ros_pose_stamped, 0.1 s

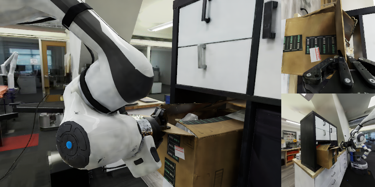R 579 -35 284, 86 46 -22, 26 -3 96, 4. Camera 251 -452 475, 49 86 -15, 87 -49 2
pose: {position: {x: 0.5792, y: -0.0349, z: 0.2842}, orientation: {x: 0.450, y: 0.639, z: 0.557, w: 0.281}}
gripper: {position: 0.0041}

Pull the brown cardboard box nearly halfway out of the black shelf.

pose: {position: {x: 0.5402, y: -0.0365, z: 0.2900}, orientation: {x: 0.446, y: 0.642, z: 0.558, w: 0.279}}
gripper: {position: 0.0003}
